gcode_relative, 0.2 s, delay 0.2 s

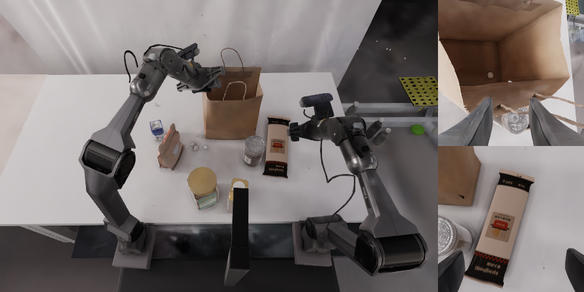R 267 -251 238, 55 8 -83, 14 -99 0, 86. L 379 35 315, 36 -54 -76, -9 -83 54, 29. Camera -183 14 900, 51 0 -86, 0 -100 0

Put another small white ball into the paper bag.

T1 G91 G1 X0.0 Y0.0 Z0.0 A0.0 B0.0 C0.0 S86.0
T2 G91 G1 X-15.2 Y5.6 Z-21.4 A4.0 B-1.5 C0.3 S29.9
